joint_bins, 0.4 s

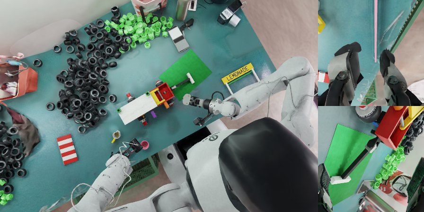R joints -15 -40 -40 -124 -117 0 44, 292 -51 111, 56 56 -62, 36 51 78, 110. L joints -59 -34 111 -129 40 -5 -26, 180 409 127, 0 7 -100, -97 -23 -2, 25. Camera 296 130 1265, 4 -2 -100, -48 -88 0

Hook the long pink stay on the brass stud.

128 128 128 128 128 128 128 233 136 136 132 138 141 127 142 55
